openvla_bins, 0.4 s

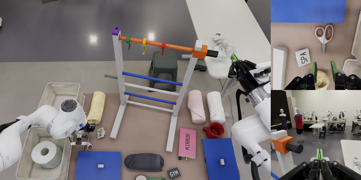R 394 -130 832, -28 -81 52, 96 -24 14, 0. L -285 246 1189, 1 53 85, -99 12 -6, 35. Camera 1233, 0 -55 -84

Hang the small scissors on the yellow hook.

128 128 128 128 128 128 0 126 130 130 127 129 132 102
